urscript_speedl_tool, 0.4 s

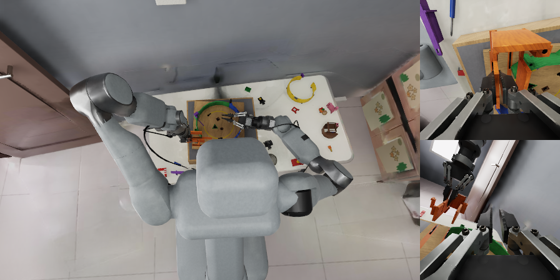R 62 1052 460, -99 -9 14, 17 -45 88, 14. L -99 1133 366, 26 97 0, 4 -1 100, 6. Camera 1316, 0 95 31, 100 0 0

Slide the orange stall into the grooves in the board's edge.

speedl(in_tool([0.000, 0.000, 0.000, 0.00, 0.00, 0.00]), a=5) # right
rq_move(219) # right
speedl(in_tool([0.020, -0.003, 0.054, 0.00, 0.00, 0.00]), a=5) # left
rq_move(255) # left
